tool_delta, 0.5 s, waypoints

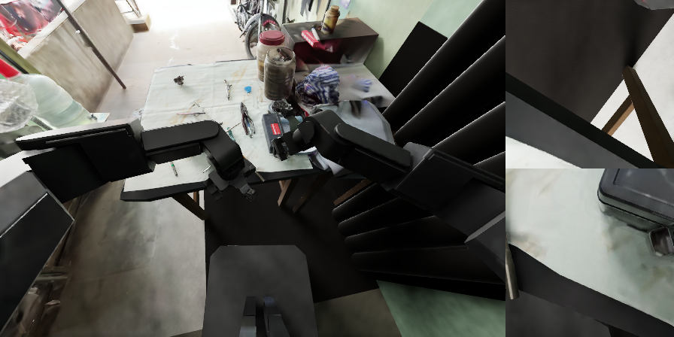R 115 438 326, -25 93 28, 87 8 49, 99. L -69 479 213, 0 100 0, -75 0 -67, 99. Base. Camera 577, -1 87 50, 100 1 0

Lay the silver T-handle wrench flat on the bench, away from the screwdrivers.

R500500500500500500501 L500500500 B524506491
